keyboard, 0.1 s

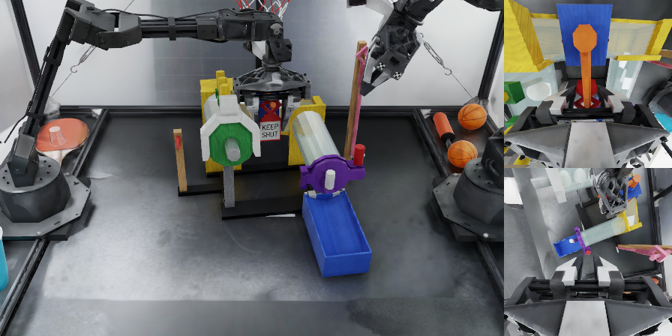R 200 432 840, -42 91 9, 21 1 98, 21. L 36 566 928, -1 100 -1, 99 1 13, 46. Camera 729, 0 59 81, 100 0 0

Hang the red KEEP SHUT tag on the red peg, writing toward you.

R> x1 L> x46
